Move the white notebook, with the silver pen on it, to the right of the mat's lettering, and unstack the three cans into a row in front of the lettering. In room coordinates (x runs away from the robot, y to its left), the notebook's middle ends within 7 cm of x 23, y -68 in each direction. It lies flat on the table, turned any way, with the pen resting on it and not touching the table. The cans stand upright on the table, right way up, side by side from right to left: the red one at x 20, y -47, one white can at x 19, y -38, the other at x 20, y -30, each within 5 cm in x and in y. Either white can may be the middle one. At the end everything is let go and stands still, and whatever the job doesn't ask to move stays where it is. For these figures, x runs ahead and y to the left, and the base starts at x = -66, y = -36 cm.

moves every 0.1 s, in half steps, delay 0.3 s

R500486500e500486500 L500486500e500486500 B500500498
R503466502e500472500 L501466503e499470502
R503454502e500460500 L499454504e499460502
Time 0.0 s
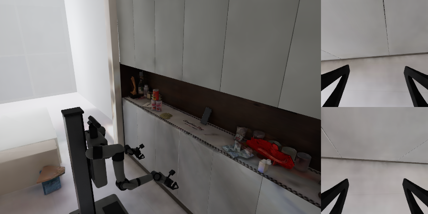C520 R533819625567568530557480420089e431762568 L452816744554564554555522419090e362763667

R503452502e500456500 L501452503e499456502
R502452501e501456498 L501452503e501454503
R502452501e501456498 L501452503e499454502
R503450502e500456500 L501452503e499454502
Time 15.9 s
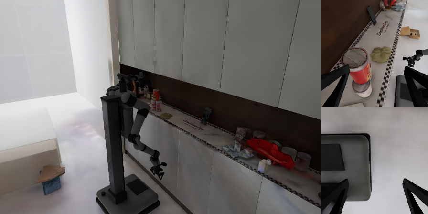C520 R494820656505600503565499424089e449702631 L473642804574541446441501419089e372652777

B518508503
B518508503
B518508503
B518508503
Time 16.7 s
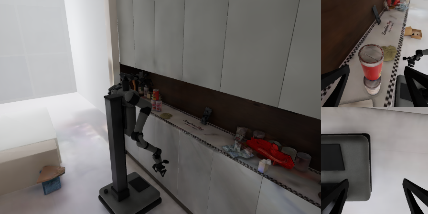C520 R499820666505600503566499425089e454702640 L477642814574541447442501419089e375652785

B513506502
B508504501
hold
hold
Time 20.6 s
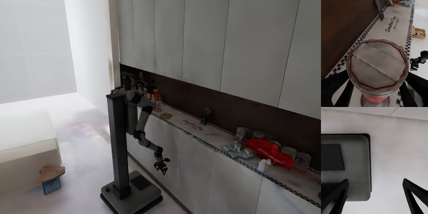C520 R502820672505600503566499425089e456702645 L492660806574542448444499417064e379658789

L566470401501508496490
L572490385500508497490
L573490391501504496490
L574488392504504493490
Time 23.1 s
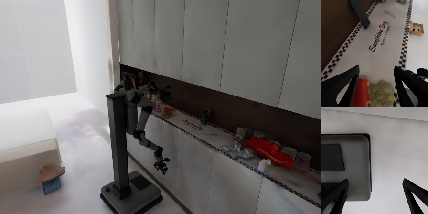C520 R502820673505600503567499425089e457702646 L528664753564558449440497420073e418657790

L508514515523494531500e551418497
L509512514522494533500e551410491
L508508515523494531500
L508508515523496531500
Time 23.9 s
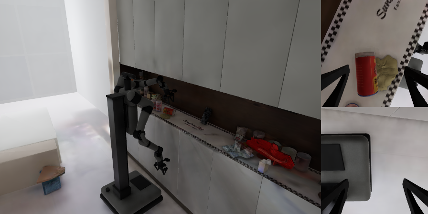C520 R502820673505600503567499425089e457702646 L529672760532592476449495414090e438628786

L510502509522498530500
L513502506521498527500
L512508508523498528500
L512510505520498531500e567466374
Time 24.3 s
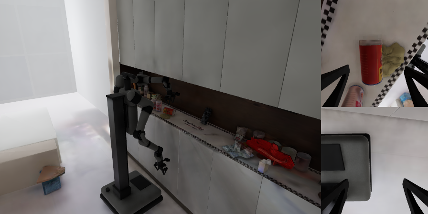C520 R502820673505600503567499425089e457702646 L529676764509599491454495411090e449613773

L511506502519500527500e560486376
Re500498497 L514496494512502513500e533498433
L511500494511502512500
Re499498499 L504504498505500510500e518512468
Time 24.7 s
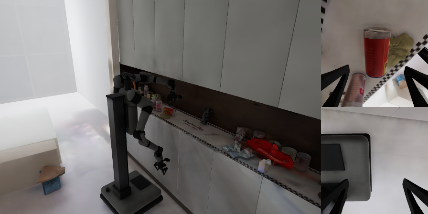C520 R502820673505600503567499425089e457702646 L529679769487599505459499409090e459606755

L500508503503500508500
L501506493502502507500
L503504497503502505500
L501504496
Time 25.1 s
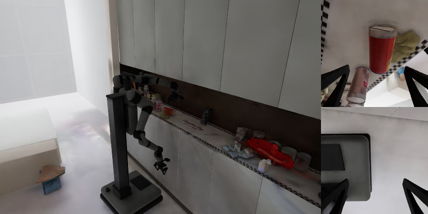C520 R502820672505600503567499425089e457702646 L531678768482598510459502409090e464607745

hold
hold
hold
hold
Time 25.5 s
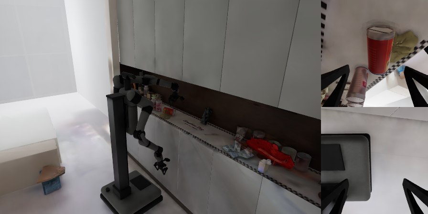C520 R502820672505600503567499425089e457702646 L531679768480597511458502409090e465608743

hold
hold
hold
L497508500
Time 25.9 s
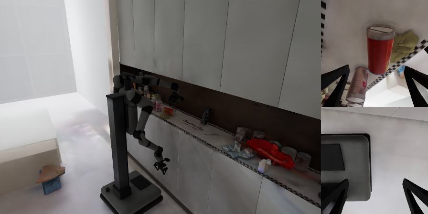C520 R502820672505600503567499425089e457702646 L531679768480597511458502409090e465609743

L496516499
L491542495499500499500
L487560496497498497500
L487568499
L492564500
L496552499e507524498
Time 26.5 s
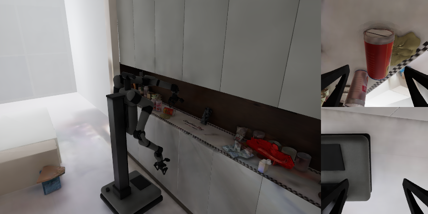C520 R502820672505600503567499425089e457702646 L530687767480597512456502410090e465612746

L497542500e507516493
L503528500
L504520496
L503512497
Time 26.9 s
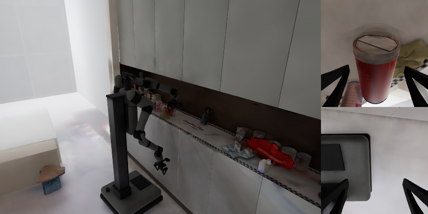C520 R502820672505600503567499425089e457702646 L528698768479597510458500409090e466617749

hold
L504496501
L504496501
L504496501
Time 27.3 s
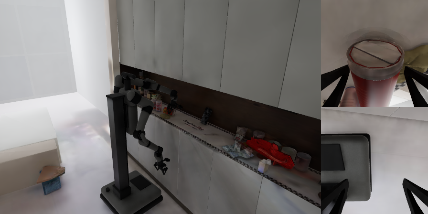C520 R502820672505600503567499425089e457702646 L528701767479597510458500409090e466619748

L503496500
hold
hold
L500498500500500500460
L500498500500500500460
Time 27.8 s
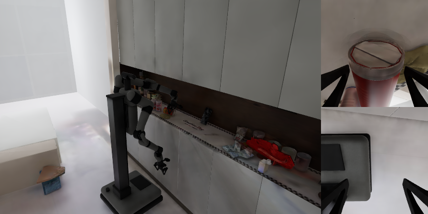C520 R502820672505600503567499425089e457702646 L529701767480597510458501409090e467619748

L500498500500500500460
L500498500500500500460
L500498500500500500460
L500498500500500500460
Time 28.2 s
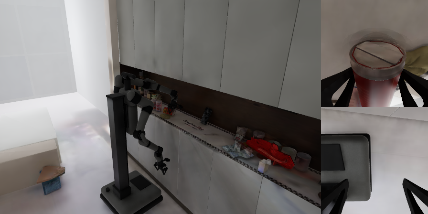C520 R502820672505600503567499425089e457702646 L529701767480597510458501409064e467619748

L501488499497500497490
L503476497496500496490
L508448491491502489490
L515422495491504484490
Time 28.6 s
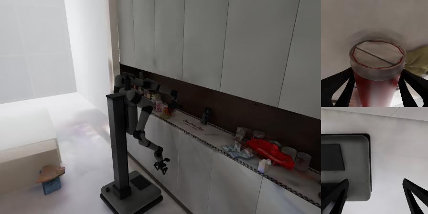C520 R502820672505600503567499425089e457702646 L529701767481598510458501409064e466618749

L525412484487504475490
L530422473486504474490
L526452462481504473490e469478544
L521476465480504471490e468498554
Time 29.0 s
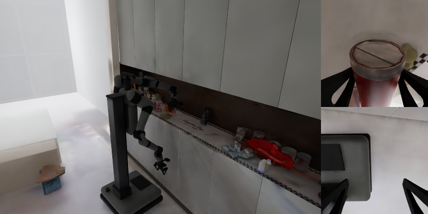C520 R502820672505600503567499425089e457702646 L532690762491600501454497411064e462613755

L524488455477506469490
L530490452477506469490
L529494440476506470490
L530494436476508470490
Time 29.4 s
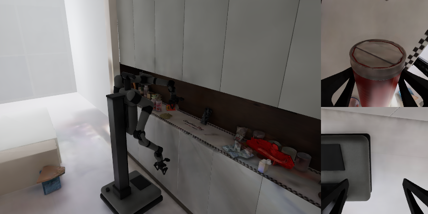C520 R502820672505600503567499425089e457702646 L538684752511598486450494414064e457612764

L532492434476508470490
L532490437474506469490
L532488434474506469490
L532488432474508469490
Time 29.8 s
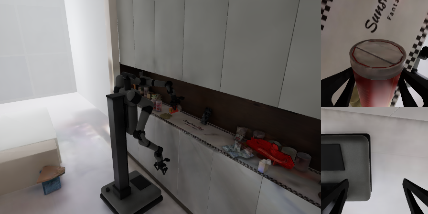C520 R502820672505600503567499425089e457702646 L544684739530591470443491418064e453621772

L532488432475508467490
L534486431475508467490
L533486433475508467490
L532488432477508469490
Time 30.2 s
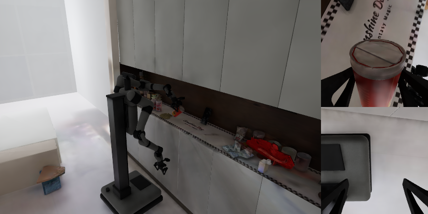C520 R502820672505600503567499425089e457702646 L551682725546576453437490423064e451631776

L528486423475508467490
L529482419475510467490e506568478
L531482420474510469490e510568471
L531478420473510468490
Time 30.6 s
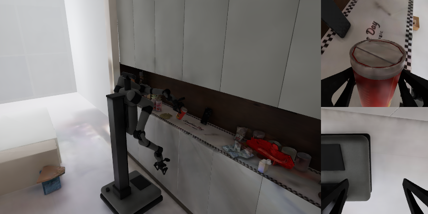C520 R502820672505600503567499425089e457702646 L558682714558556441433492426064e451643775

L529478419473510468490
L527482422473510468490
L521484428476512470490
L516484437477512472490
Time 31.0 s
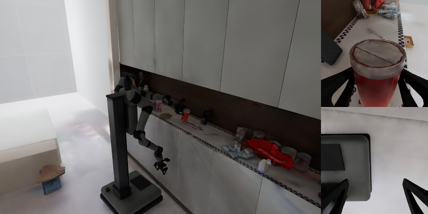C520 R502820672505600503567499425089e457702646 L565681701565533432428496430064e453655769

L510510456486508482490
L505532467493504493490
L500534479
L498518485
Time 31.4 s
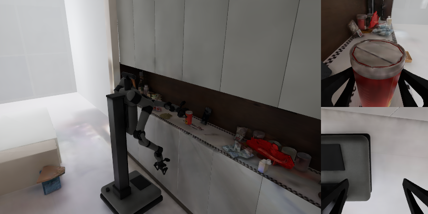C520 R502820672505600503567499425089e457702646 L569682691566512425425500434064e455662761

L498504485497504495490
L498506485
L498502487
L497498492
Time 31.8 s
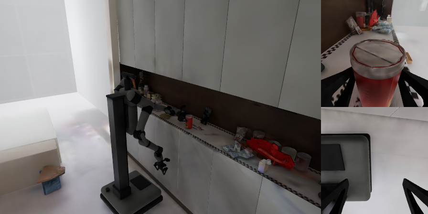C520 R502820672505600503567499425089e457702646 L569689690566512425425500434064e455666758

L495500493
L495500493
L495500493
L495500493
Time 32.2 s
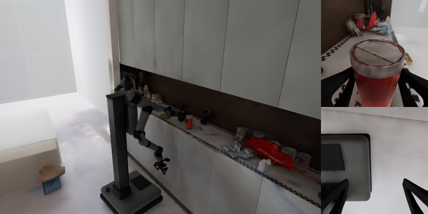C520 R502820672505600503567499425089e457702646 L570689689565511425425500434064e456666757

L497498495
hold
hold
L499498499500500500527
L499498499500500500527
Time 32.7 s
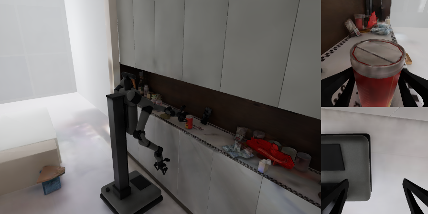C520 R502820672505600503567499425089e457702646 L569689689565510425424500435064e456666757

L500500500500500500525
L500500500500500500506
hold
hold
